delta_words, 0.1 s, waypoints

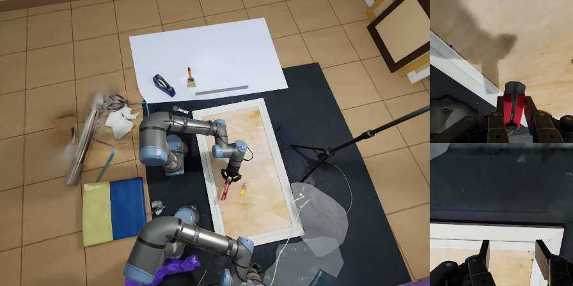R 172 1246 -341, -2 100 8, -97 0 -25, 50. L 87 1309 121, -19 78 -59, 95 0 -31, 24. Camera 1435, 0 96 28, 100 0 0

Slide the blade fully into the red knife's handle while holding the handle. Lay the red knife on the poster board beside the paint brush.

R right 6 up 9 near 19 tipaway 0 close 1 L right 3 up 1 away 49 cw 7 close 24
